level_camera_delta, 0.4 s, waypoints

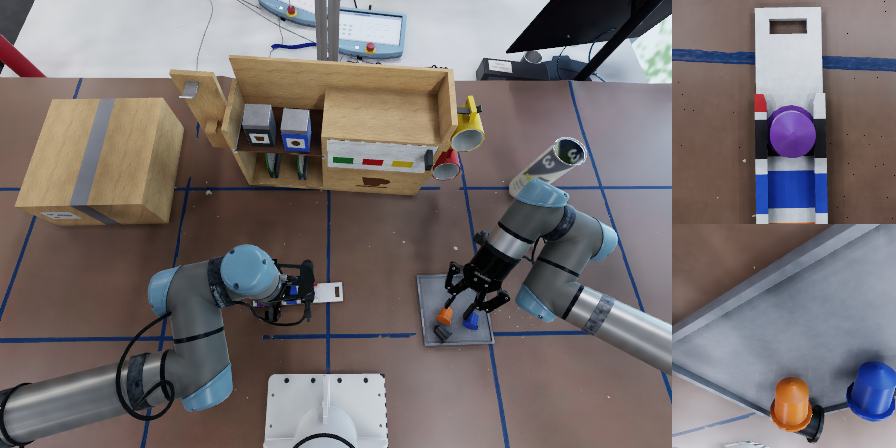R 290 735 65, -39 66 -64, 85 0 -53, 43. L -131 794 103, 0 100 -1, 6 -1 -100, 47. Camera 811, 2 94 34, 100 -2 0

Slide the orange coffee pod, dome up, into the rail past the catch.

R500542503500501501499 L500500500500500500460
